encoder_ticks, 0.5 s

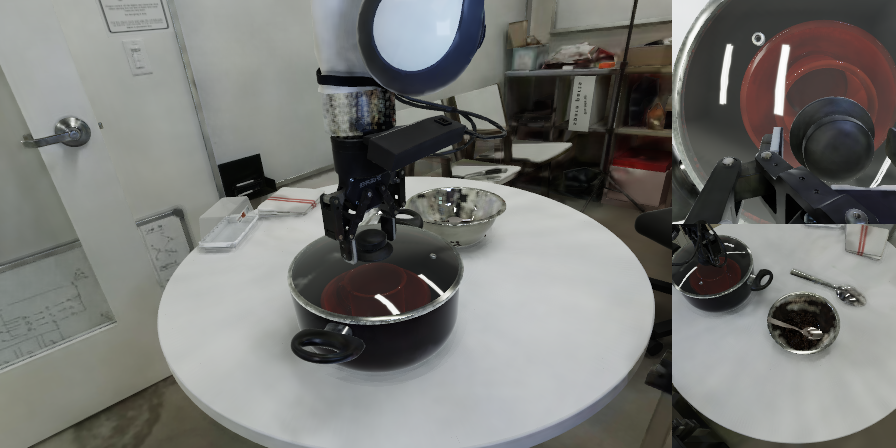R joints 10 31 7 -121 -8 152 27, 549 176 138, 0 1 -100, 6 100 1, 76. Camera 234 529 400, 66 -62 -42, -72 -69 -12
2164,2397,2124,669,1952,3773,2358,76

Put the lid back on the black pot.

2161,2390,2126,669,1954,3766,2355,75
